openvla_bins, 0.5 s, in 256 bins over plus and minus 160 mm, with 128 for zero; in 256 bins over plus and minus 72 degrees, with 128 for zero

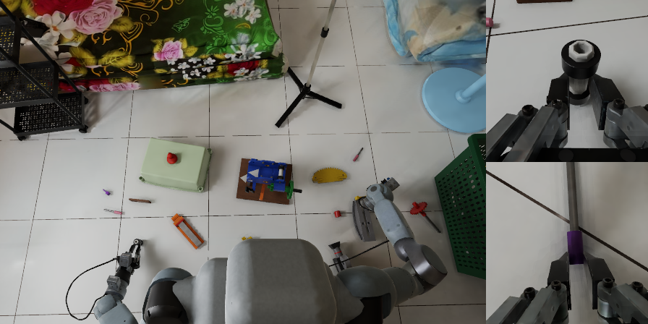R 624 152 1538, 31 7 95, 60 76 -25, 14. L -466 361 1439, 13 -65 75, 99 15 -5, 17. Camera 1515, 0 -32 -95

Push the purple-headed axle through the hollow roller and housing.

132 116 90 128 128 128 0 155 102 102 127 129 145 4
